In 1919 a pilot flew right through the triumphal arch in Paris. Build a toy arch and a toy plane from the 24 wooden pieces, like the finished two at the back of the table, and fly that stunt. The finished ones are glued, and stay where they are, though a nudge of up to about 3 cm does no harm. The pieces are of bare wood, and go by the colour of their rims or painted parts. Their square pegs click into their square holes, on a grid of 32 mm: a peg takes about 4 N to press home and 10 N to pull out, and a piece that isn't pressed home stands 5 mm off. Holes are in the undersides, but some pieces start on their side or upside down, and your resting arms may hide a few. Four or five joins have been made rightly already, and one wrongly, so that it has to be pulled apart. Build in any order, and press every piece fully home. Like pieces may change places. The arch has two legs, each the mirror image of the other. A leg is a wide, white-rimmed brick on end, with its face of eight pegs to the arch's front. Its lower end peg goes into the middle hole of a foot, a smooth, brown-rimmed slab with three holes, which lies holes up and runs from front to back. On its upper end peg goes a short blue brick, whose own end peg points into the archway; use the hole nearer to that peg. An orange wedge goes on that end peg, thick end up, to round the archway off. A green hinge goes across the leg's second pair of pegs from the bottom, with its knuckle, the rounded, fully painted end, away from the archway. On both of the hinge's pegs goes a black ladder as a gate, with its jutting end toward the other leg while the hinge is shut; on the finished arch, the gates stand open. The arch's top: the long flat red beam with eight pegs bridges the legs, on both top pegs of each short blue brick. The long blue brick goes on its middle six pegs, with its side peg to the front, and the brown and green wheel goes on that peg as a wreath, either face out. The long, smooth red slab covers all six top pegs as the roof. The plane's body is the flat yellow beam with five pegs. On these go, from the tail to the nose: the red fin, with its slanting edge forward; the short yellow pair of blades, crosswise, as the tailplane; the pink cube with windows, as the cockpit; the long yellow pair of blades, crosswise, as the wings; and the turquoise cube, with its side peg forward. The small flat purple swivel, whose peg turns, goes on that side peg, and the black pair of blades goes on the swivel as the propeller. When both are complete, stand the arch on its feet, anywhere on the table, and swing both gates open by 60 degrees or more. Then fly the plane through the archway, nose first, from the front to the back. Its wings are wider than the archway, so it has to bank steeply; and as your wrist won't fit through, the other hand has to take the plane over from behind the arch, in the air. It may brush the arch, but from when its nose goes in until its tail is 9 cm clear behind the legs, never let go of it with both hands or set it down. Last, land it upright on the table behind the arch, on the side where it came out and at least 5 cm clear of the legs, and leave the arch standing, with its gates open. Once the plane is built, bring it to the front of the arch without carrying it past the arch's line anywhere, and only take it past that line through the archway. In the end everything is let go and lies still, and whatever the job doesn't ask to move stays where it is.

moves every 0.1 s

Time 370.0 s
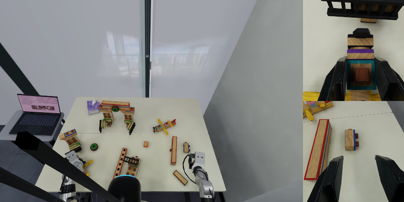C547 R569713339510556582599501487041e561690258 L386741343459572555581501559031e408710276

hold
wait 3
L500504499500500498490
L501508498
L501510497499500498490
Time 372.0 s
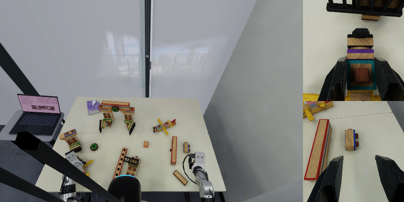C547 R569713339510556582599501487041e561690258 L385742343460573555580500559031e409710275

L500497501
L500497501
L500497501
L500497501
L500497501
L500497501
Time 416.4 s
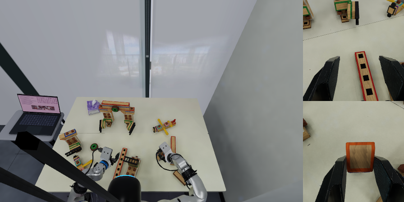C547 R520731353454571553577502564031e557692288 L451714348529547583594501467053e413711285

hold
hold
R500500500 L506501505500504504527
R500502500 L513503511499507508527
R500502500501500500514 L519509514500512512516
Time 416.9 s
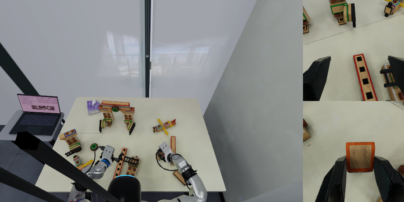C547 R520730353454571553577502564031e557692288 L454713350532548582592506461078e414710288

R500502500501500500511 L524516513501515513500
R502496497500500500509 L525515510505517512500
R503490496 L527509508507517511500
R505484493 L528503504509518509500
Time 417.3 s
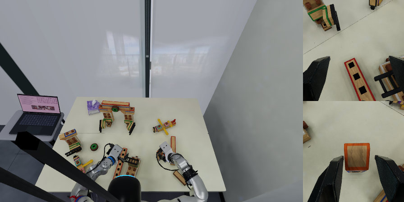C547 R521728353454570554577501564040e558690288 L463718353542550576580519443079e415709292

R505482491 L530499501510519508500
R502476490496499501507 L529498498510520507500
R498473489493497502507 L531495495510521506500
R490481490487495501500 L529495492510520505500
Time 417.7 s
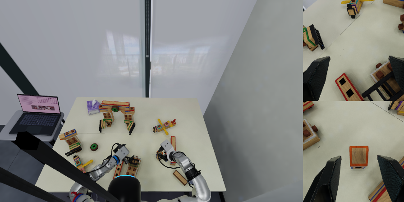C547 R520718350451571551574503567047e558685288 L474718351556546569563531428079e415705294

R485492491482494500500 L529495491510520505500
R486505493478495497500 L528494488510520506500
R491513493476497493500 L528493487510521506500
R500516497479500487500 L525495485509520506500
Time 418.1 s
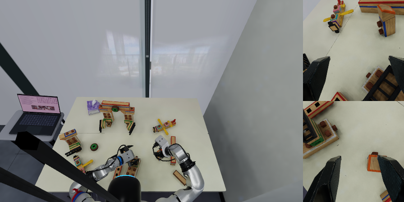C547 R513715349449580531568515571047e553681298 L484717347569544557541541419079e416703296

R505516499481502484500 L524496484509520506500
R513516502485504481500 L522497483509520506500
R517514504488505479500 L522496481510520507500
R522515507492506478500 L520497481510520507500
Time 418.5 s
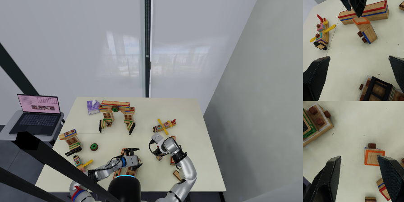C547 R514718350467592519572511569047e545677306 L491717340578545544518551416079e416701298

R525515510495507477500 L519498480510520507500
R520512507497506484500 L517499479509520507500
R513507503498504491500 L515500479509520508500
R507503501499502496500e498492500 L513501479509520508500
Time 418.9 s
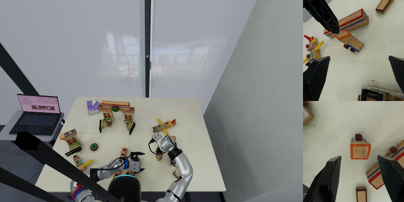C547 R519720352483597518576502565047e541675308 L497717332582550529492559420079e417698301

R504502501e498491500 L512502479510520508500
R502503499 L510503480510519509500
R503504499 L509503480510519509500
R502501500 L506504481509519510500
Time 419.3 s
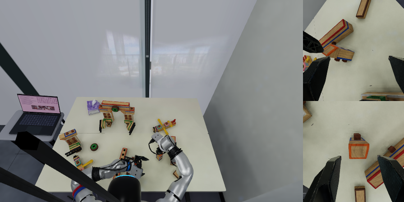C547 R520721352484597518576501565047e541674308 L500719325581557515468564430079e419696303

R502501500 L504505481509519510500
L502506483510518510500
L501507484510518510500
L499508486510517511500
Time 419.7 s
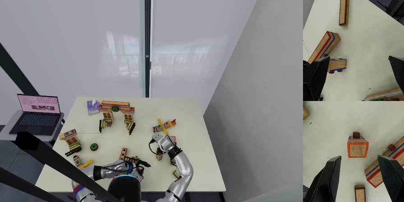C547 R520721352484597517576501564047e541674308 L500721319576564505449565444079e420693304

Re499492499 L497508487510517512500
Re499491499 L494508490511516512500
L493509491511516512500
R501503499 L491509494511516512500
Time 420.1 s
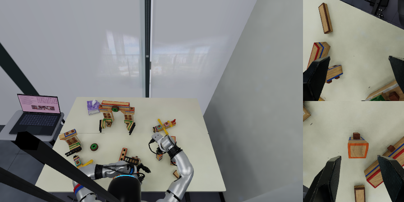C547 R520721353484597518576500565047e541671308 L498725315566575498430561463079e421690306

L490509496511516513500
L489508498511515514500
L488509499511514514500
L486508502512513514500
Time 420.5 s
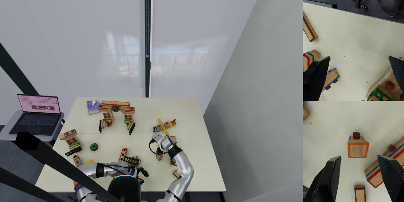C547 R520721352484597517576501565047e541671308 L492729313551586497414550487079e423687307

L485508505512513514500
L484506508513513514500
Re499493499 L484506510513512515500
Re499493499 L482505513513511515500
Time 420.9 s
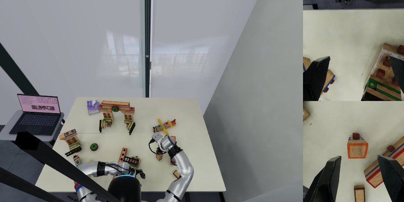C547 R520720353484597518576500565047e541671308 L486731315535594504406534507079e424684308

L481504515513511515500e505496503
R501502498 L481503517513510515500
L483501518512508514500
L488499515510506510500
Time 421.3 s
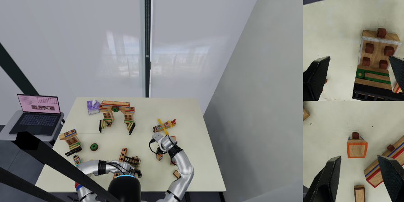C547 R520721353484597518577501564047e541670308 L479733319519597513404516522079e425682309

L490500513508504508500
L492500511507503506500
L493500511506502505500
L495500510505502505500
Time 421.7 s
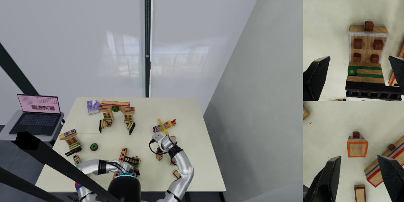C547 R520721352484597517577501564047e541670308 L476734322512597519404507527079e425681309

L495500510505501504500
L495499510505501504500e503491501
L495499509505502504500e503490501
Re498495500 L497499507503501503500
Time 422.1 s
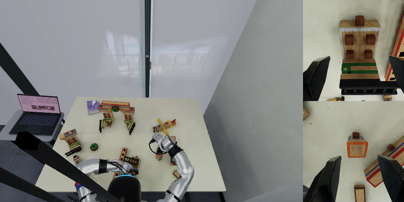C547 R520721352484597518577500564047e541669308 L474734324507597523404500529079e426679309

Re498495499 L499500504
L501498503
R501503500 L502498503
L503498503
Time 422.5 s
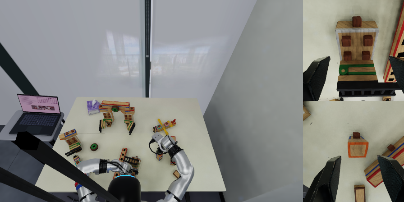C547 R520721352484597518576501565047e541668307 L473735325506597523404499529079e426679309

L503497503
L502498503
L501498502
hold
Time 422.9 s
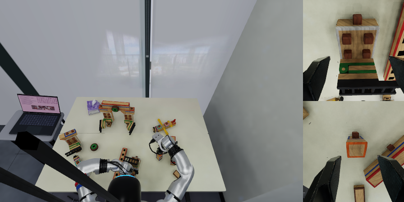C547 R521721352485597518577500564047e540669308 L473734325506597524404499529079e426679309

hold
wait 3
R497509501 L501510501501500499500
R496518503 L502519503502499498500
R495521503500501501500 L501522503
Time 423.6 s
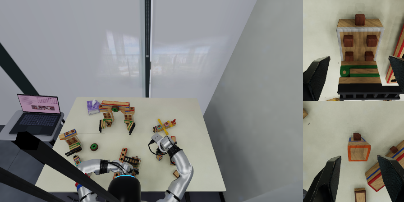C547 R520724353485597517576501565047e540670308 L474737326508597525404501529079e426681310

R497517503 L500519503
R498514502 L499515503
R498513502 L499514502
R499511502 L499512501
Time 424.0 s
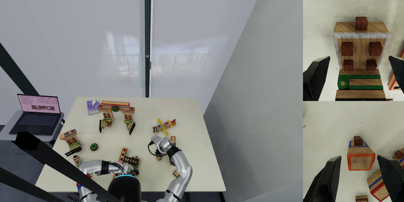C547 R519729353484597518577501564047e540673309 L475742327509596526404501528079e427684310

R499508501 L499509500
R500507501 L499508500
R500508500 L500509500
R499510500 L500510500
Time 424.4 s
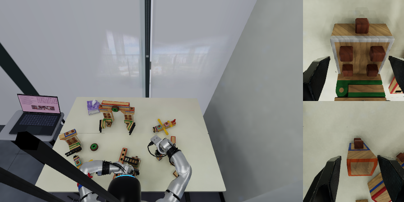C547 R518732354484597518577501564047e540675310 L475745328508596526404501528079e427686310

R500508500 L499509499
R499505500500500501460 L499506499500500501460
R500502500500500500460 L499504498500500500460
R501501500500500500466 L499503498500500500460
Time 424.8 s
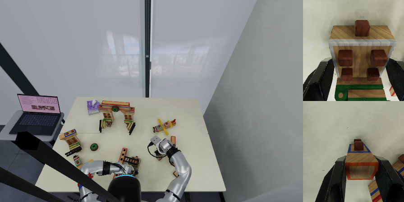C547 R518733354484597518577501564031e539675310 L475746328508596527404500528063e428686310

R501501499500500500470 L499502498500500500460
R501501499500500500470 L499502498499500500460
R500501499500500500470 L499503498499500500460
L499502498
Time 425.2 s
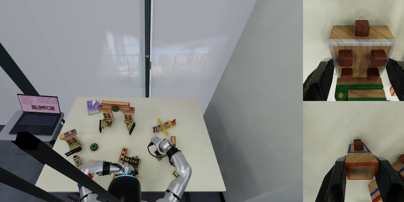C547 R518733354484597518577501564031e540676310 L475746328508596527404500528063e428686310

L499502498
L499502498
L499502499
L499502499
L499502499
L499502498
L499502498
L499502498
L499502499
L499502499
L499502499
L499502498
R501495500 L499496498
R501489500 L499489498
R499480500 L504482497499500499490
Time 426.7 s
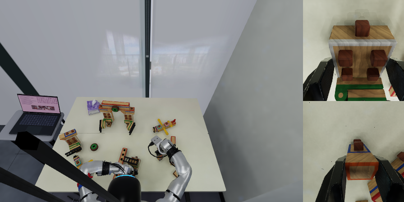C547 R519732354485597518578501563031e540675310 L474745327508596526404501528063e427686310

R496472502 L510476497498500496490
R487468507504495501490 L523476496497499490490
R479467510507492501490 L531480493496498486490
R479472511509492501490 L531485493496498486490
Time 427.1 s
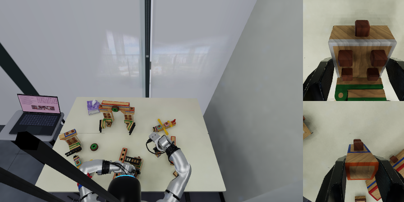C547 R516724355483596520575499566031e538670310 L479740325515596522404509526063e428684310

R474473511509491501490 L531485493496498485490
R469472512511490502490 L530485493495497485490
R467471513512490501490 L530484492495497485490
R467470512513489501490 L530483492494497485490
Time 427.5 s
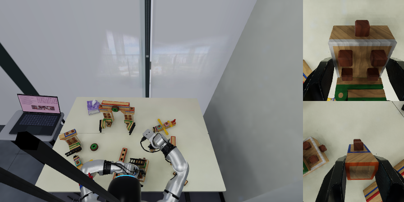C547 R505715359479593529567492574031e534667311 L490737322531594516406528521063e430686311

R464470511513488501490 L529483492493497484490
R466471510513489501490 L527483492493497485490
R465471508513489501490 L525483493493497485490
R465470506514489502490 L526481493493497485490
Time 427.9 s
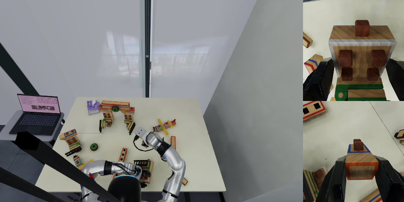C547 R496708361475590536559484580031e531665311 L497734319544589510411542515063e430688311

R466471505513490502490 L524482493493497486490
R465471503513489502490 L523481494492496486490
R462470501513489502490 L522481494491495486490
R465471500513490501490 L521482495492496486490e503511499
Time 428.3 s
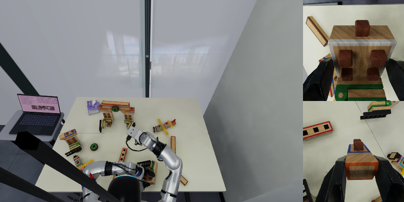C547 R483699362467583545548473584031e526662312 L505730315558582502418558504063e431691311

R465471498514489502490 L520481495492496486490e503511499
R464471496514489502490e488496501 L518480496491496486490
R466472496513489502490 L516480497492496487490
R465471494514489502490 L516480496491496487490
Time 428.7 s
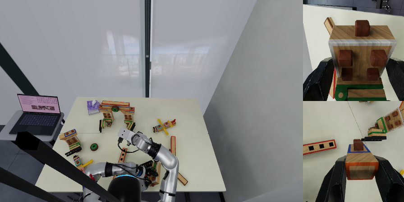C547 R472693360461577550539464585031e522661312 L509727314567574498426567494063e432695311

R467471492515490502490 L516480497490496486490
R468473491514490502490 L515481497491496487490
R470473486515489503490 L514480497489495486490
R472473482516487504490 L515479497487494485490
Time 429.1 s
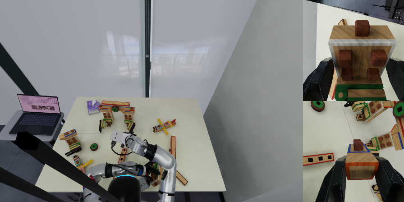C547 R463686358454569556531453583031e520659312 L513723313576565494436574480063e432698310

R479479485512490503490 L515477498485494483490
R489486492507494502490 L514477499484494483490
R496491498503498502490 L511478501484493484490
R497492499 L509479502484493484490
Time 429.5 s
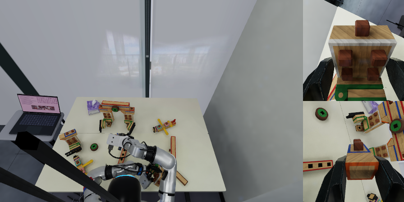C547 R459682354448563558525446580031e520659312 L517719313587548491453577457063e431703307

R497493499 L508479503484493484490
R498493500 L507479503484493484490
R498495500 L506480504484493484490
R499496500 L504481504483493485490
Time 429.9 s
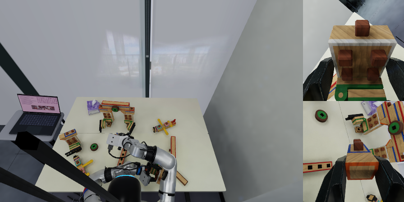C547 R458681354447562558525446580031e520659312 L518716315594532492470572437063e431708304

R499497500 L502482505483493485490
R500498500 L501482506483493485490
L500483507484493485490
L500484507484493484490
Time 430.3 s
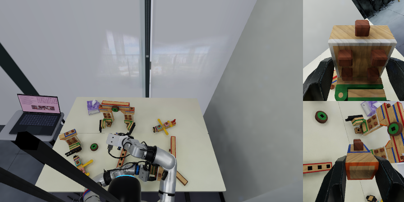C547 R458681354447561558525445580031e520659312 L518715317598520497486561422063e430713300

L498484507484493484490
L497484507484493484490
L496484509484493484490
L496484509484493484490
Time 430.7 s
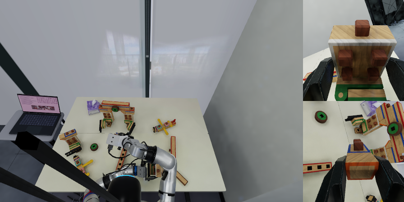C547 R458681354447561559525445580031e520659312 L516714321600506506503543410063e430717296

L494484510484492484490
L493484510484492484490
L492484511485492483490e505513485
L491484511485492483490e506512485
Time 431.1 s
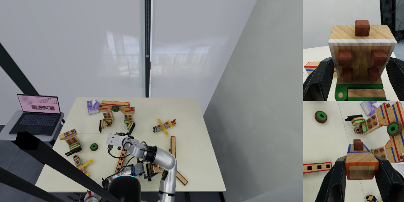C547 R458681354447561559525445580031e520659312 L514714325598495518519522404063e430721290

L489484513486492483490
L488484514486492483490
L487483515486492482490
L486482516486491482490
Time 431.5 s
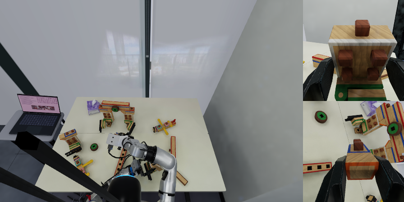C547 R458681354447561559525445580031e520659312 L509713332592484535535496406063e431725285

L484481517487491482490
L484481517487491481490
L483480518488491481490
L482479518488491481490
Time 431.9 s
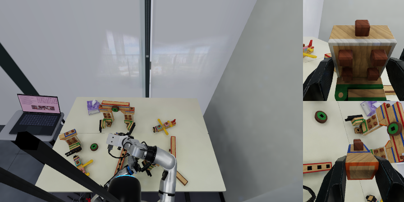C547 R458681354447561559525445580031e520659312 L502711339583477551545472415063e433727281

L480477519489492480490
L479475520490492479490
L478472520491492478490
L475473521491492478490
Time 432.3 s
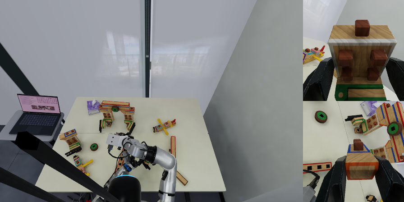C547 R458681354447561559525445580031e520659312 L494707347570470565547451426063e435728280

L474470520492493478490
L475470517493495479490
L482473511496497483490
L485473506499499486490
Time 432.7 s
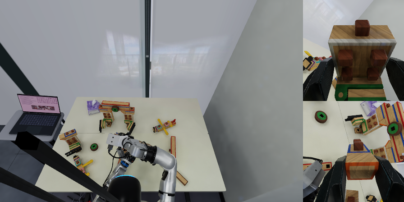C547 R458681354447561559525445580031e520659312 L486702354557466574543435437063e436728281

L487475503501500489490
L488477502502501490490
L491478501502501491490
L493480500503501493490
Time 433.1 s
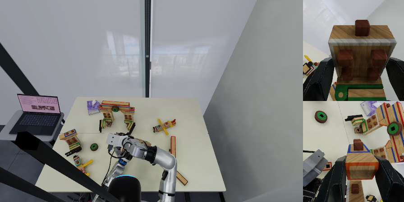C547 R458681354447561559525445580031e520659312 L481699356553464577538429440063e436728281

L494481499503501494490
L495481498503501494490
L495481498503501494490
L496481498504501494490
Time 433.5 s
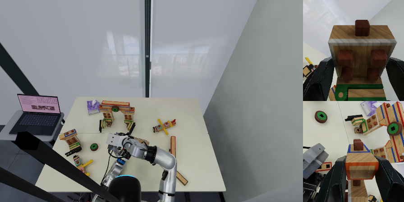C547 R458681354447561559525445580031e520659312 L478698358550463578536427442063e435728281

L498483497504502495490
L500484496504502496490
L502485496504502497490
L503485495505502497490
